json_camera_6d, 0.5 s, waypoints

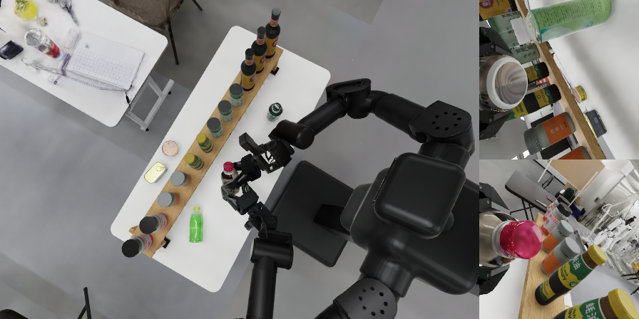R -41 71 869, -83 44 35, -5 -67 74, 65. L -37 93 897, -65 -65 40, -76 47 -45, 65. Camera 1124, 0 -14 -99
{"right": {"position": [-0.041, 0.071, 0.869], "rotation": [-0.557, -0.597, -0.577, -0.047, -0.671, 0.740], "gripper": 0.065}, "left": {"position": [-0.037, 0.093, 0.897], "rotation": [-0.104, 0.599, 0.794, -0.756, 0.471, -0.455], "gripper": 0.065}}

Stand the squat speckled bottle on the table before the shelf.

{"right": {"position": [-0.041, 0.071, 0.870], "rotation": [-0.552, -0.602, -0.576, -0.040, -0.671, 0.740], "gripper": 0.042}, "left": {"position": [-0.036, 0.093, 0.895], "rotation": [-0.104, 0.599, 0.794, -0.759, 0.468, -0.453], "gripper": 0.088}}
